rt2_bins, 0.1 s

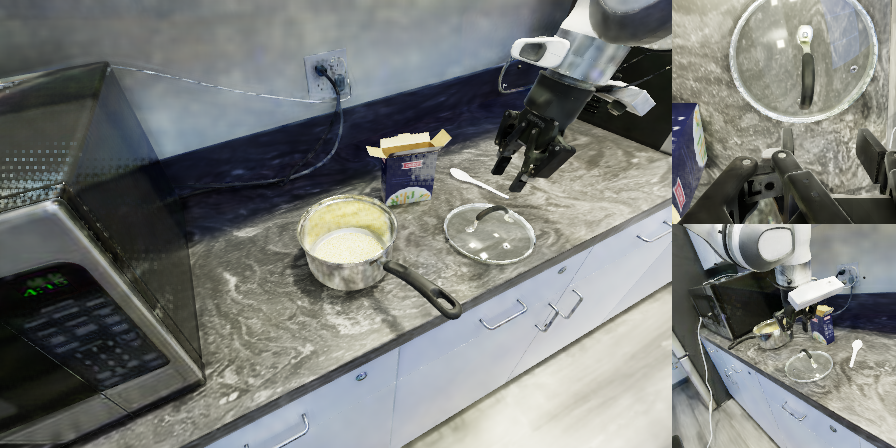R 617 3 141, 8 26 -96, -96 29 0, 50. Camera 326 453 483, 68 -29 -67, -46 -89 -8

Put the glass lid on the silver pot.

0 128 128 127 128 128 129 110
